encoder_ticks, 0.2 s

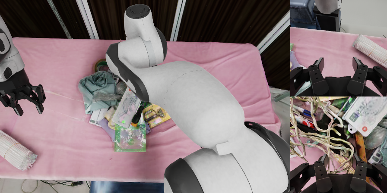R joints 23 43 2 -80 -2 123 141, 665 51 127, 0 -1 -100, -34 94 -1, 50. L joints 13 12 6 -113 3 90 142, 407 409 233, -56 -12 -82, -20 98 0, 59. Camera 252 5 859, 36 2 -93, 8 -100 1
2313,2541,2068,1138,2022,3451,3649,50,2198,2184,2120,760,2083,3077,3664,59

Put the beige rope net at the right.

2311,2544,2070,1146,2024,3445,3647,10,2198,2184,2120,760,2083,3077,3664,60
